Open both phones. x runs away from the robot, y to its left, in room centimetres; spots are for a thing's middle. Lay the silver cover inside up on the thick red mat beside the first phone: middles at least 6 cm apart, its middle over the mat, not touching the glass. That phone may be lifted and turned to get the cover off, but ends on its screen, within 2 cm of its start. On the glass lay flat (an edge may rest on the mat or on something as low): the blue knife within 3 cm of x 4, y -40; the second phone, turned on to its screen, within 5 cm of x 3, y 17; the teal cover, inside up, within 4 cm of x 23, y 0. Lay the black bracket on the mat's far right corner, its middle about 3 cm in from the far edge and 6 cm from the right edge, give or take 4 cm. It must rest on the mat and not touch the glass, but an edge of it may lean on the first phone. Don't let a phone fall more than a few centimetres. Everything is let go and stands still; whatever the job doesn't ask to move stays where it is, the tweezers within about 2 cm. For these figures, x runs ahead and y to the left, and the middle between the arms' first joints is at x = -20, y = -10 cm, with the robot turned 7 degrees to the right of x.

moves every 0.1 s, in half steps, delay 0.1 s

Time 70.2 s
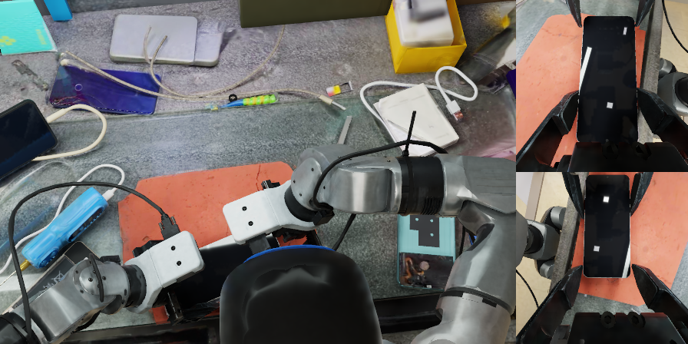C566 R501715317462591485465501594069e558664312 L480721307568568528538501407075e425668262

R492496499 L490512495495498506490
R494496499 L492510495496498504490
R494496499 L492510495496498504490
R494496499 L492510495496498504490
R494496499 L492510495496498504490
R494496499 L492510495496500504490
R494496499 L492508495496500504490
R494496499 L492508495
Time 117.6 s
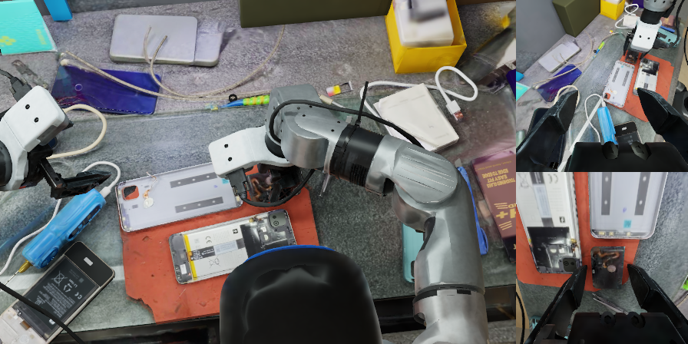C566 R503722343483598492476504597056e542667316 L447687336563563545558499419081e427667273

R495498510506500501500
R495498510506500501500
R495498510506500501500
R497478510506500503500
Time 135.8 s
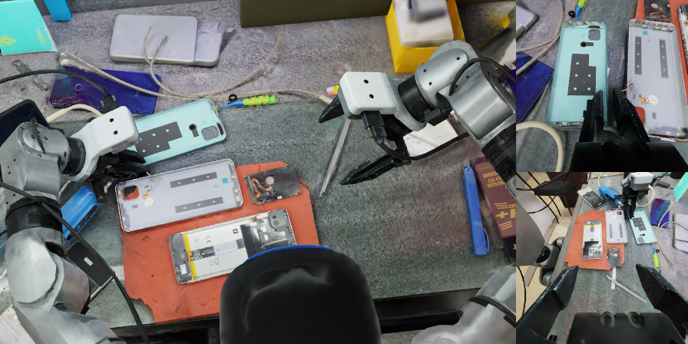C566 R520692340427566483479503598082e572660304 L458723348566572522534498406011e442683295

R495484506 L504500498
R496486504
R496484504
R496484504
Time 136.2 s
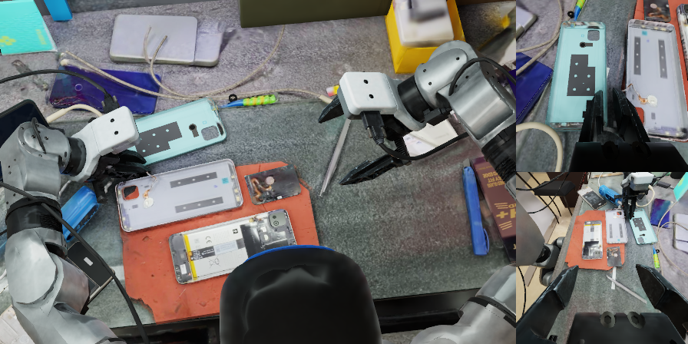C566 R520692339427566482479503598082e572660304 L458723348566572522534497406011e442683295

R498484504
R497484506
R497484506
R495484506
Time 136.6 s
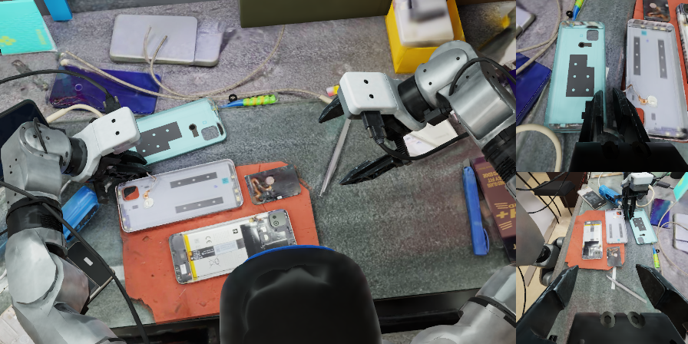C566 R520692339427566482479503598082e572660304 L458723348566572521534497406011e442683295

R496484504
R496486504
R496484504
R496484504
R498484504
R497484506
R497484506
R496484504 L500486502
R496484504 L500474502
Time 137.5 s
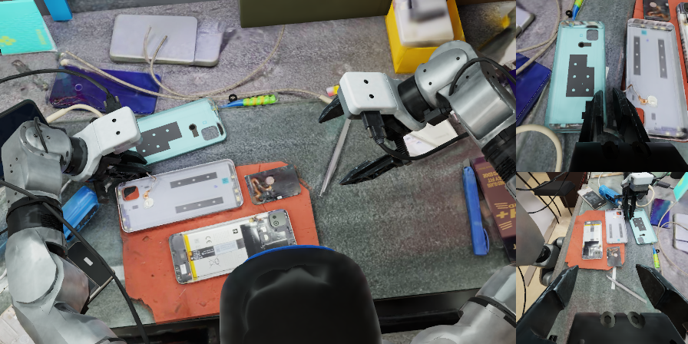C566 R520692339427566482479503598082e572660304 L458723348566572521533497406011e441682295

R496484504 L498458496
R497484506 L495448487
R495484506 L480426462500502498510
R496484504 L469410438500502496510
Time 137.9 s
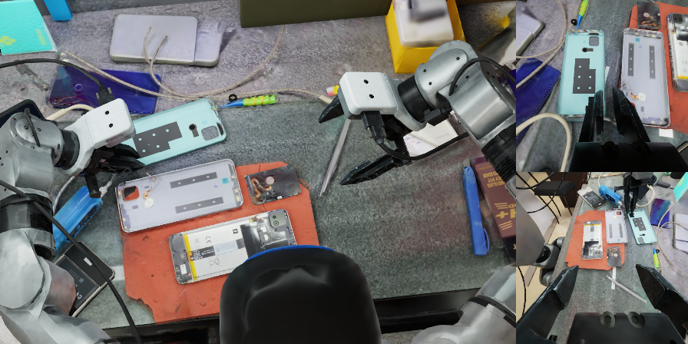C566 R520692339427566482479503598082e572660304 L455715346564574521534498406015e437678290

R496486504 L462404425500502496519
R496484504 L472412425501504494514
R498484504 L480430442501504494513
R498484504 L485448454501502494507
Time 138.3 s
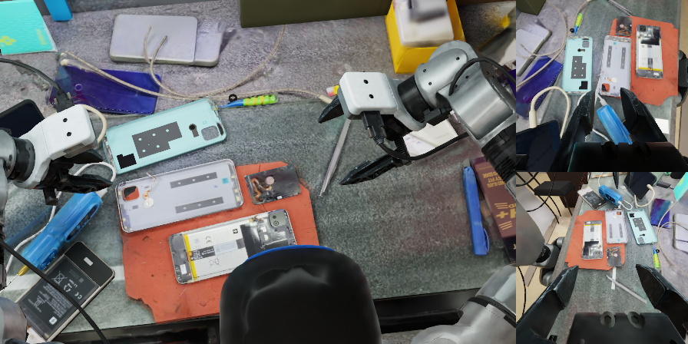C566 R520692339427566482479503598082e572660304 L447699334564574522534498406035e429671280

R497484506 L494472477
R495484506 L497486490
R496486504 L502494498e500492498
R496484504 Le500492498
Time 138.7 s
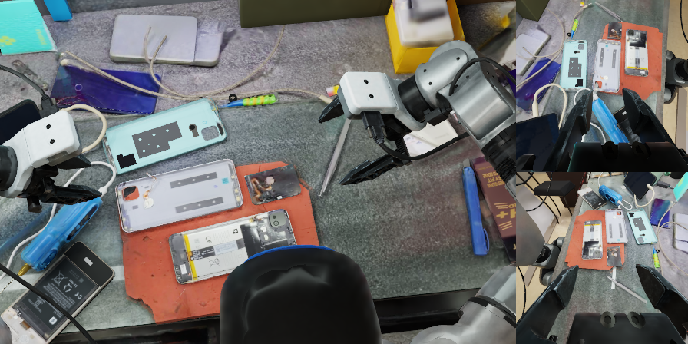C566 R520692339427566483479503598082e572660304 L447696331565573521533498406039e428669277

R496484504
R497484506
R496484504
R496484504
